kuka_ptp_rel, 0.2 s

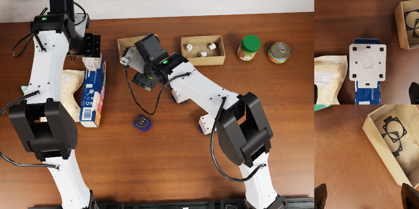R joints 36 126 102 -32 0 -30, 454 78 113, 45 33 -83, 84 -47 27, 75. L joints 1 123 117 -64 2 5, 497 265 179, 35 -2 -94, -6 -100 0, 89. Camera 19 37 900, 36 0 -93, -3 -100 -1

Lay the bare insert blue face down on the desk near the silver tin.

R: PTP_REL {A1 2.31, A2 -2.04, A3 -0.98, A4 -4.83, A5 1.79, A6 5.70}
R: GRIP(75.5)
L: GRIP(89.8)
